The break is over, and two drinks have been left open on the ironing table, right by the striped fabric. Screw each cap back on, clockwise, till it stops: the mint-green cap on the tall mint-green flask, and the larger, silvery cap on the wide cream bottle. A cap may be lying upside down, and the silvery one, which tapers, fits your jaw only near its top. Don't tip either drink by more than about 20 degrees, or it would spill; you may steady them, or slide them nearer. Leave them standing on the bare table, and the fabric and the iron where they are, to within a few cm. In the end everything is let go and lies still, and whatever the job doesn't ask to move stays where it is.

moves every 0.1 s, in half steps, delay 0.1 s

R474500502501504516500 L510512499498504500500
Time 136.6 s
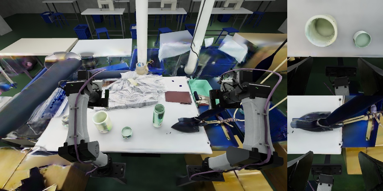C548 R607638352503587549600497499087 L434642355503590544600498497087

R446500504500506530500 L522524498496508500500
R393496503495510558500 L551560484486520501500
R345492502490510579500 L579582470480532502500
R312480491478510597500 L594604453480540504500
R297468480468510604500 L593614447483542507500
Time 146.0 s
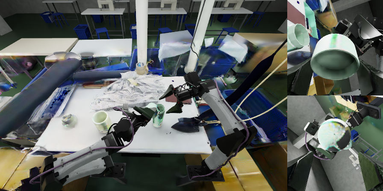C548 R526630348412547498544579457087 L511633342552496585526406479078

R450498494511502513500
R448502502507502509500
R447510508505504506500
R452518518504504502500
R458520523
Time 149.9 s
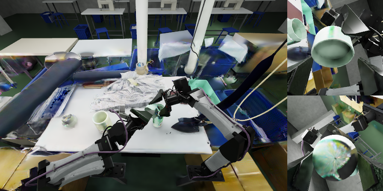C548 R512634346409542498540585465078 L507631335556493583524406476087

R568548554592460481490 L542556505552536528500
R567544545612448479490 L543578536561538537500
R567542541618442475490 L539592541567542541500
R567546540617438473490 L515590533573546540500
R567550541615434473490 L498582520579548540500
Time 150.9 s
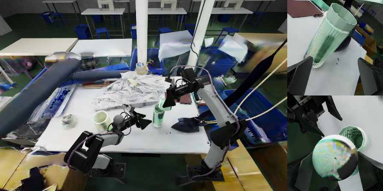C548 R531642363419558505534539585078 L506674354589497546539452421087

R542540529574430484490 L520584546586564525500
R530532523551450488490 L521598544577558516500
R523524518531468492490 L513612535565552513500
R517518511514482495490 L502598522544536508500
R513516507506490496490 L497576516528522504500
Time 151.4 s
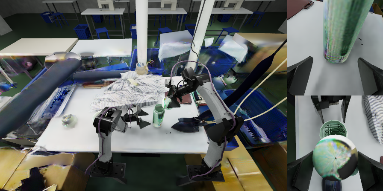C548 R535645368422562502503501600078 L510698366600500510509491401087

R512518505500494498490 L494542504518512501500
R512518503 L494524498512506501500
R512516503 L494516496508502501500
R512516503 L494516498
R508514503 L494516498
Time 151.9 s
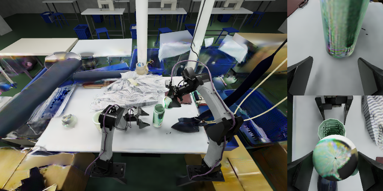C548 R537646368422563502502499600078 L510701367600499504504498400087

R502508500 L494518498
L494518498
L494512498
L496508498
L498504496
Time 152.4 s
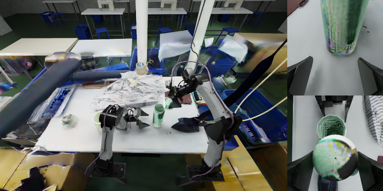C548 R537647368423564500501501600078 L510703367600500505505500400087

L498504494
L498504494
L500504496
hold
hold
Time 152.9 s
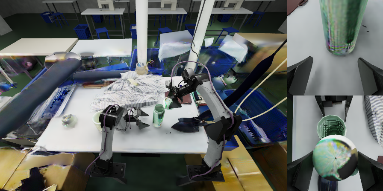C548 R537647368423564500501501600078 L509703367600500505505500400087

hold
L504500498
L508498499498498502500
L521496494498496502500
L531494488496494502500
L551492494496494502500
L562488501498492500500
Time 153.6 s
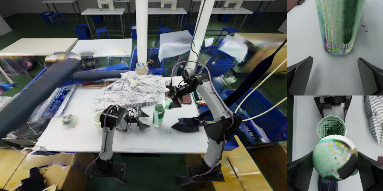C548 R537647368422563500501501600078 L512704364600500504504498400087

L573486512500492500500
L581484521500492500500
L570482522502496498500
L555488516
L531496511
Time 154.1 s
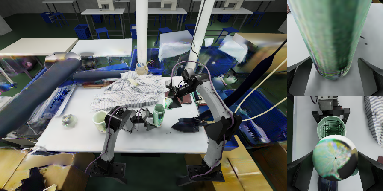C548 R537647368422563500501501600078 L525702363600500503503500400087

L517500509496496502500
L511500509
L511500509
L511498509
L511496509
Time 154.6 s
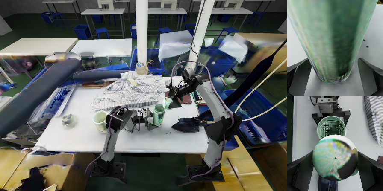C548 R537647368422563500501501600078 L526703363600500504504500400087

L509496509
L505498506
L504498504
L502498502
hold
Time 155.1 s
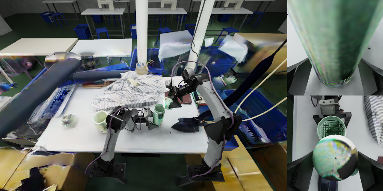C548 R537647368422563500501501600078 L528703364600501505505499400087

hold
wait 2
R492500503502502500490
R481502507
R461504505504502498490
R440506503
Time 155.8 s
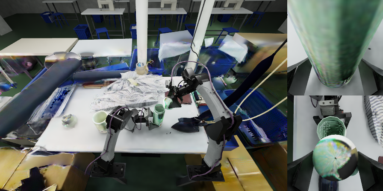C548 R536647368422563500502502600078 L528703364600501505505499400087

R430510496506498498490
R434514495
R456516498504500496490
R470508504508502497490
R487508509508502497490
